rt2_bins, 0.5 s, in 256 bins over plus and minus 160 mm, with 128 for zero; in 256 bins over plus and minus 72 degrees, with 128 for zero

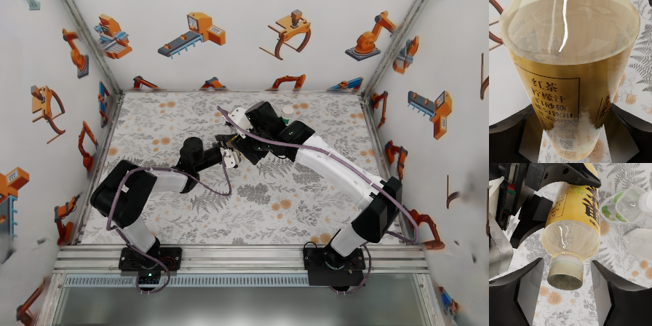R 297 -27 225, 49 44 -75, 80 -58 18, 54. L 367 19 147, 50 -86 -8, -67 -33 -66, 61. Camera -167 5 945, 50 -1 -87, 0 -100 1

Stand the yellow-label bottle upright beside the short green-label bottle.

0 114 81 153 140 125 112 110 186 150 121 95 162 118 100
